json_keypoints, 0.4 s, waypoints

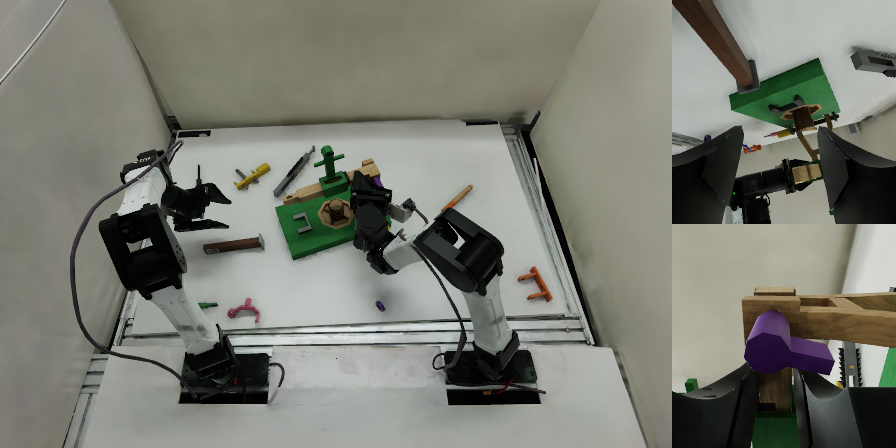R 441 -21 169, 99 -16 2, 1 -3 -100, 24. L 367 336 126, 20 -38 -90, 97 -2 23, 62. Camera -191 23 964, 53 2 -85, -1 -100 -3
{"right": {"points": [322.8, -2.7, 166.6, 441.1, -20.8, 190.7, 441.6, -21.9, 146.7]}, "left": {"points": [342.5, 381.4, 234.6, 406.5, 335.2, 135.4, 327.0, 337.2, 116.8]}}

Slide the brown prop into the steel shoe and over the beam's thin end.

{"right": {"points": [322.8, -2.5, 166.6, 441.2, -21.0, 178.7, 441.5, -21.5, 158.7]}, "left": {"points": [331.8, 393.5, 194.8, 382.3, 359.7, 83.5, 301.0, 351.8, 79.1]}}
